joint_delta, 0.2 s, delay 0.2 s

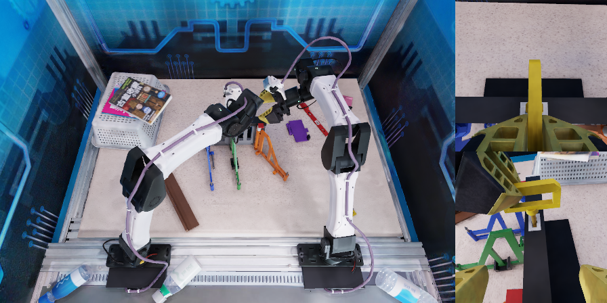R joints 8 131 125 -78 -62 -75, 436 -96 218, -7 89 -46, 99 2 -11, 67. L joints -46 114 105 -47 -32 -38, 410 2 220, 71 2 -70, 3 -100 0, 8. Camera -151 12 970, 49 1 -87, 0 -100 -1

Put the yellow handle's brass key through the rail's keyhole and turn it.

R500500500500500500501 L501498474528504506492
